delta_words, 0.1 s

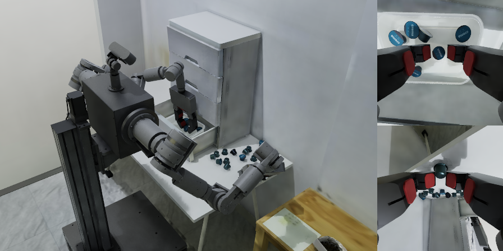R 335 1286 1415, -6 75 66, -100 -1 -9, 3. L -7 1268 1817, 11 99 11, 65 1 -76, 34. Camera 1316, 0 56 83, 100 0 0

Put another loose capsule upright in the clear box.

R right 1 up 22 near 8 tipaway 0 close 3 L up 2 near 1 tipaway 0 open 16
